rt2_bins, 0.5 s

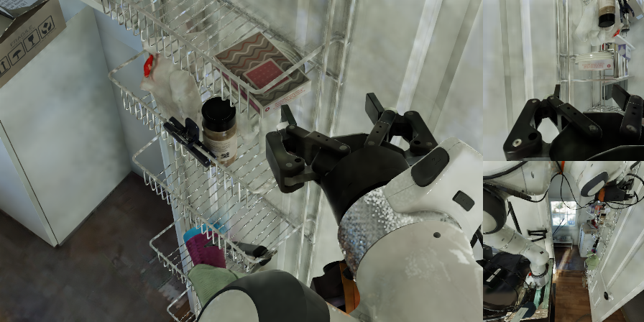R 569 147 696, 72 63 -30, -65 76 1, 81. Camera 148 3 1227, 50 29 -82, 50 -87 0

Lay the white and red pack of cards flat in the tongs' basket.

0 141 136 103 150 108 183 22
